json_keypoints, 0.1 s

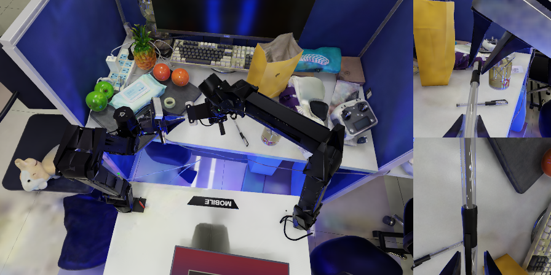R 309 29 186, 43 24 -87, 82 30 49, 18. L 275 136 177, 33 -94 0, -94 -33 1, 8. Camera -176 14 894, 47 3 -88, 9 -100 1
{"right": {"points": [257.2, 0.1, 290.4, 293.1, 23.2, 176.7, 324.2, 34.6, 195.1]}, "left": {"points": [235.2, 248.9, 177.0, 261.4, 130.9, 177.5, 288.2, 140.3, 177.3]}}

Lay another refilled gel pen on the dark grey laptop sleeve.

{"right": {"points": [257.7, 1.4, 288.0, 293.2, 24.5, 174.1, 324.5, 36.1, 192.6]}, "left": {"points": [235.1, 248.8, 177.0, 265.4, 132.3, 177.4, 284.3, 138.9, 177.2]}}
